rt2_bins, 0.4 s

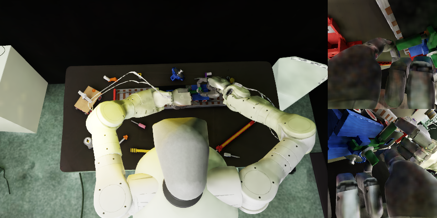R 500 -146 111, 4 75 -66, -100 4 -1, 17, tips -29 -84 196, -26 -104 196, -15 -76 100, 4 -80 92, 22 -87 79. L 431 -94 71, 8 -34 -94, 26 -90 35, 0, tips -26 100 185, -28 104 185, -12 79 97, 5 80 91, 24 86 80. Camera 3 52 1301, 32 -1 -95, -7 -100 -1

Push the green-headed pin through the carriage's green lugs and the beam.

0 128 128 128 128 128 128 204 128 128 128 128 128 128 128 128 128 128 128 128 128 128 128 128 128 128 128 128 127 255 128 128 128 128 128 128 128 128 128 128 128 128 128 128 128
